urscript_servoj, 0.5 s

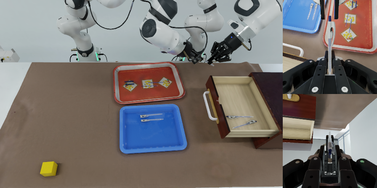R joints 31 23 22 -87 47 133 100, 408 271 291, -20 77 -61, -97 -25 1, 20. L joints -5 -37 11 -146 -35 111 96, 389 343 248, 15 -59 -79, -97 -25 0, 9. Camera 1049 -38 875, -59 3 -81, 2 100 2
servoj([0.5459, 0.3970, 0.3810, -1.5142, 0.8168, 2.3174, 1.7489]) # right
rq_move(196) # right
servoj([-0.0859, -0.6387, 0.1855, -2.5485, -0.6037, 1.9372, 1.6730]) # left
rq_move(229) # left

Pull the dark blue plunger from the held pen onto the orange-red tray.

servoj([0.5545, 0.4023, 0.3741, -1.5086, 0.8280, 2.3218, 1.7316]) # right
rq_move(197) # right
rq_move(254) # left
